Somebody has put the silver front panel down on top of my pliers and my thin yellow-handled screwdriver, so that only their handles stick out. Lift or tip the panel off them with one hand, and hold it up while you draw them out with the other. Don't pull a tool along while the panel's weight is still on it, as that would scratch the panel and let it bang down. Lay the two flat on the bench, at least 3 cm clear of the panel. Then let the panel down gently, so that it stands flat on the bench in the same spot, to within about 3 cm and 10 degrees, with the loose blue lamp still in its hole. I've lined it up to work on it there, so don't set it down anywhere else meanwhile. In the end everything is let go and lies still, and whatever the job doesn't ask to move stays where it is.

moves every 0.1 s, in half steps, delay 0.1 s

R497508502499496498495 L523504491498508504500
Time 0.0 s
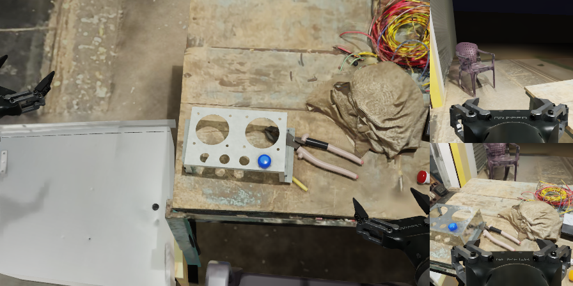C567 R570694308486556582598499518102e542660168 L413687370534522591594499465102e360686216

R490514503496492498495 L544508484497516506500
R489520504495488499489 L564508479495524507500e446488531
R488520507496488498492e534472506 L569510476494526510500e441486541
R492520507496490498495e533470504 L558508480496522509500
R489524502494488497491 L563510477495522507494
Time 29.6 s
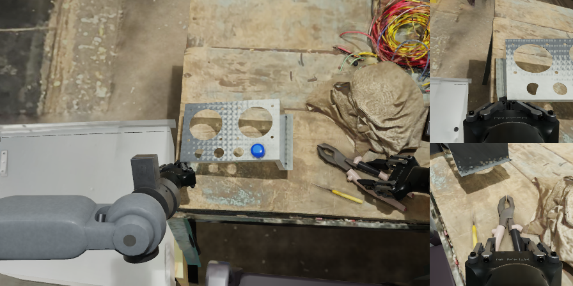C567 R577736329446576537556499583043e565641242 L486734337520573565597478495002e378673286

R504502495499498498531 L501504495
R505502497500500500528 L501504495
R500498500500500500511 L500504496
L500504496
L501504495
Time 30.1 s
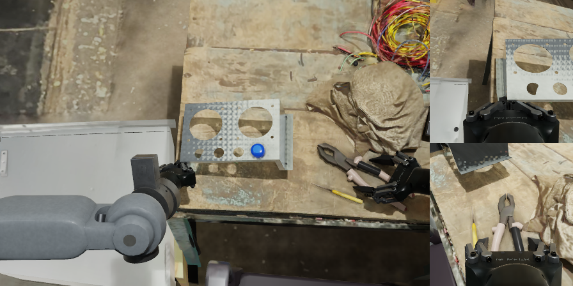C567 R577737329447576537556499583073e565640243 L486734337520573565597478495002e378673286

L500504496
L500504496
L501504495
L501504495
L500504496
L500504496
L500504496
L500504496
L501504495
L501504495
R502488499 L500504496498500504499
R503474498 L500504496499500505499
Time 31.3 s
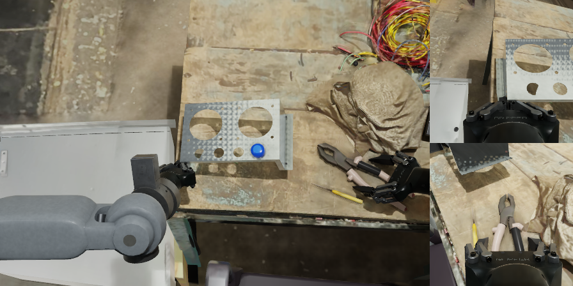C567 R577736328447576536556499583073e566640242 L486734337520573565597478495002e379673287

R510454497 L501504495500500512499
R510442497 L501504495500500516499
R514432496503500501509 L501504497500500516499
R518428492503500501509 L500502500500500516499
R512452497503500501506 L500502500499500510499
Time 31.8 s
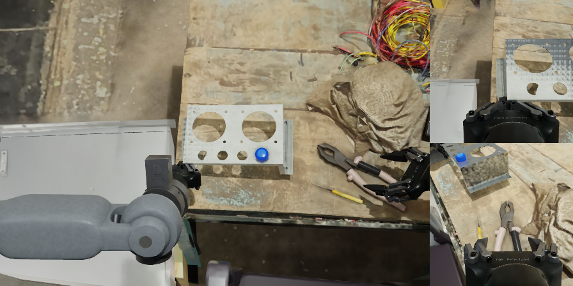C567 R580725326447577536556500583078e570634235 L486735337512575565599489495002e385673288

R516458495502500499511 L500502500501500509499
R514456492500498500510 L500500500501500509499
R520454491502500499507 L500500500501500509499e518488515
R518464494503502501509 L500500500501500506499e514486515
R511470496501500502507 L501500502500500504499
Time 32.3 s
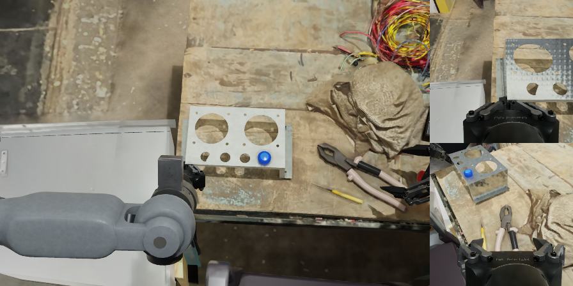C567 R584714323447577536556499583092e573629231 L486735337506576565600497495002e390671289

R512472497500500500506e506478499
R513476499e506478499 L500498500500500504499
R512486493
R505488497
R505486497
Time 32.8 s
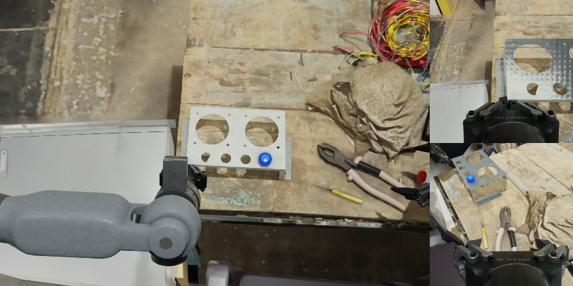C567 R587709322447577536556500583098e574626230 L486735336503576565600500495002e392670290

R506484499 L501498502499500503499e508488514
R506484499 Le511486515
R503490501
R501496502
hold
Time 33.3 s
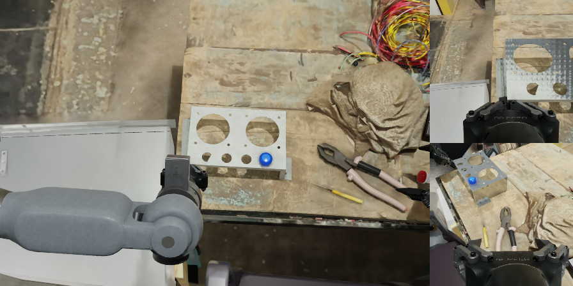C567 R588707321447577536556500583098e575625229 L486735336503576565600501495002e393668292

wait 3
L500500500501500502530
L500500500501500502530
L501500502500500500523
L501498502502500499507
hold
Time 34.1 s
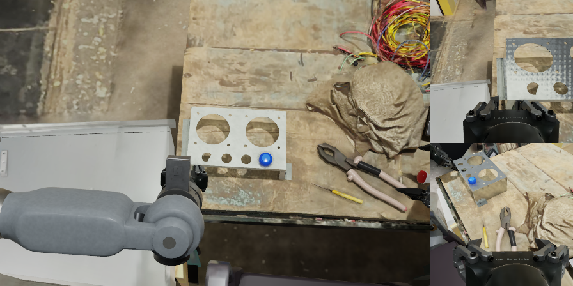C567 R588706321447577536556499583098e575625229 L486735337502576565600502495030e393667293

hold
hold
L502484483500500496500
L500468465499500494500
L501438446500502488500e537314636
L498408453508506486500
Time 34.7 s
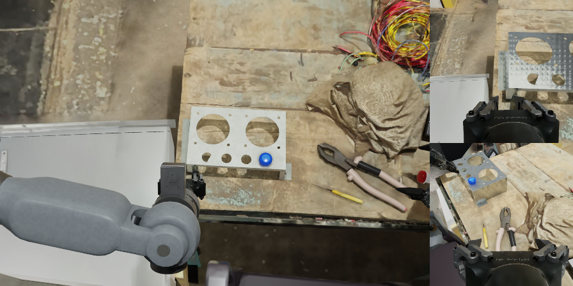C567 R588706321447577536556499583098e575625229 L485732331503577563600498498030e394657302

L483410455503506485540
L469408467498506485540
L467420491501502490540
L477442488499502494540
L490470492501504497531e487472510
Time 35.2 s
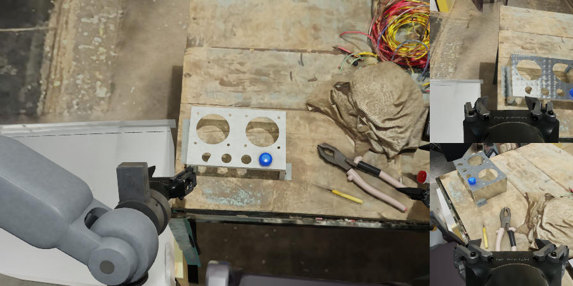C567 R588706321447577536556499583098e575625229 L480711325513575565599487496077e392628317

L495490496500502500518
L502498496500502500506
hold
hold
hold
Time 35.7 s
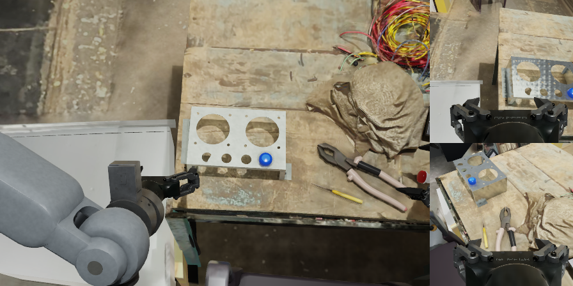C567 R588706321447577536556499583098e575625229 L478709325514575565599486495101e391625318

hold
hold
hold
hold
hold
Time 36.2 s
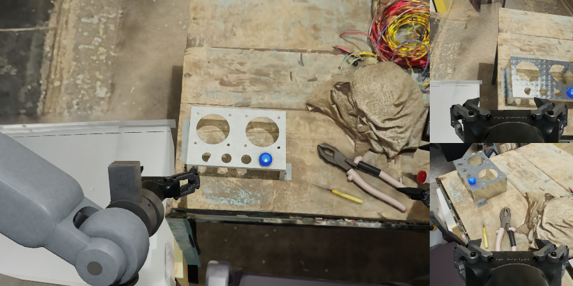C567 R588706321447577536556499583098e575625229 L479709324514575565599486495101e391625318

hold
hold
hold
hold
hold
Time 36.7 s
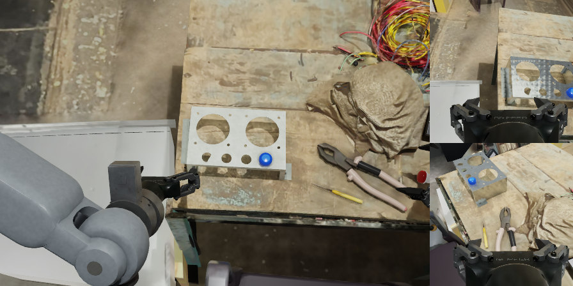C567 R588706321447577536556499583098e575625229 L479709324514575565599486495101e391624318

done
